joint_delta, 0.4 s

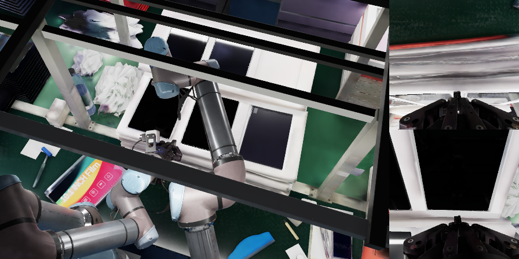R joints 122 -30 22 -98 -99 31, 738 293 211, 31 0 -95, 0 100 0, 0. L joints 48 -104 152 -182 -63 -23, 467 187 202, 77 -10 -63, 13 99 0, 1. Camera -91 -73 1493, 44 14 -89, 30 -95 0

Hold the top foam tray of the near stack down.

R498518512472500498499 L501501501503499500499
